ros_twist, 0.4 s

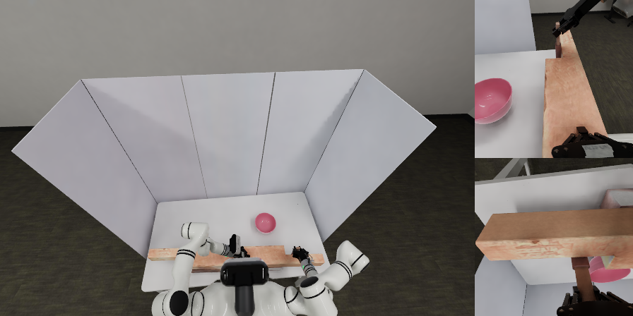R 267 -343 205, 75 -2 -66, 3 100 1, 24. L 253 -53 157, -2 -71 -70, -100 2 0, 0. Camera -77 34 1421, 66 -4 -75, -5 -100 1

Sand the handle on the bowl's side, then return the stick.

right_twist: {linear: {x: 0.000, y: -0.052, z: 0.000}, angular: {x: 0.00, y: 0.00, z: 0.00}}
right_gripper: {position: 0.000}
left_twist: {linear: {x: 0.000, y: 0.000, z: 0.000}, angular: {x: 0.00, y: 0.00, z: 0.00}}
left_gripper: {position: 0.000}
